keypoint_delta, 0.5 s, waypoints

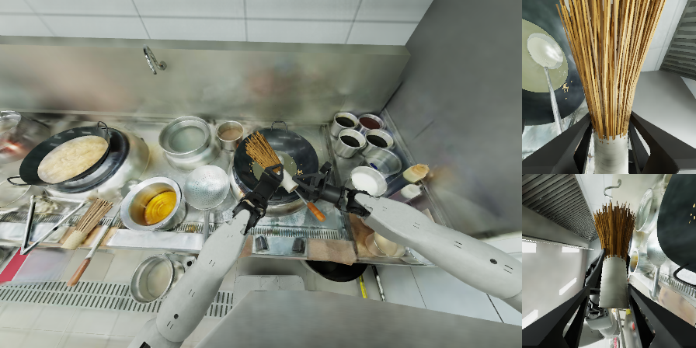R 117 491 282, -93 -3 36, 3 99 14, 57. L 65 499 332, 50 18 85, 23 -97 7, 48. Base. Camera 846, 0 84 54, 100 0 0

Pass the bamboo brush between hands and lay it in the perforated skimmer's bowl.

R540502483500498501501507501 L464502507494572489509486492 B500500500
